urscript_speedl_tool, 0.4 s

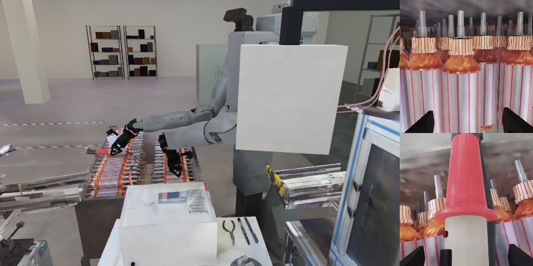R -510 650 1459, -66 75 3, 5 0 100, 67. L -117 691 1282, 23 96 18, 12 15 -98, 54. Camera 747, 0 34 94, 100 0 0

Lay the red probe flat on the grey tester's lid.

speedl(in_tool([0.000, 0.002, 0.001, -0.02, 0.00, 0.01]), a=5) # right
rq_move(180) # right
speedl(in_tool([0.000, 0.001, 0.001, -0.01, 0.01, 0.00]), a=5) # left
rq_move(104) # left
